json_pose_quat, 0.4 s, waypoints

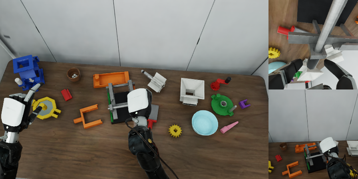R 463 -61 141, 37 -38 -85, 87 46 18, 40, tips -7 125 182, -7 183 178, -16 123 108, -30 128 112, -51 130 118. L 406 321 246, 66 -46 -59, 54 -25 80, 98, tips 56 99 169, 52 221 158, 39 129 100, 54 131 101, 76 130 103. Camera 102 -56 1005, 44 4 -90, 8 -100 0
{"right": {"position": [0.463, -0.061, 0.141], "rotation": [0.270, 0.514, 0.812, -0.062], "gripper": 0.040, "thumb": [-0.007, 0.125, 0.182], "index": [-0.007, 0.183, 0.178], "middle": [-0.016, 0.123, 0.108], "ring": [-0.030, 0.128, 0.112], "little": [-0.051, 0.130, 0.118]}, "left": {"position": [0.406, 0.321, 0.246], "rotation": [0.411, 0.767, 0.455, 0.189], "gripper": 0.098, "thumb": [0.056, 0.099, 0.169], "index": [0.052, 0.221, 0.158], "middle": [0.039, 0.129, 0.100], "ring": [0.054, 0.131, 0.101], "little": [0.076, 0.130, 0.103]}}

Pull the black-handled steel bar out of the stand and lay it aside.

{"right": {"position": [0.464, -0.062, 0.136], "gripper": 0.000, "thumb": [-0.002, 0.136, 0.179], "index": [-0.006, 0.173, 0.175]}, "left": {"position": [0.406, 0.322, 0.246], "rotation": [0.410, 0.768, 0.454, 0.191]}}
